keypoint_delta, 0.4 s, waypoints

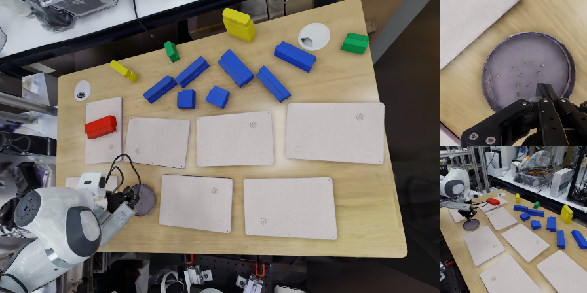R -513 653 -111, -6 99 -11, -69 -12 -72, 2. Camera 700, -28 95 11, 96 28 0

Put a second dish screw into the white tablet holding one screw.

R630460507462485437461479458
